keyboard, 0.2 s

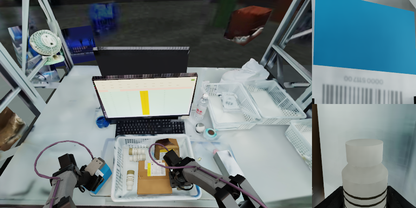R 119 848 252, 6 99 11, 99 -8 9, 37. L -294 820 265, 24 91 34, 85 -3 -53, 60. Camera 880, 0 73 68, 100 0 0

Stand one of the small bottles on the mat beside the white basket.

R> s1 x5 L> f6 x6
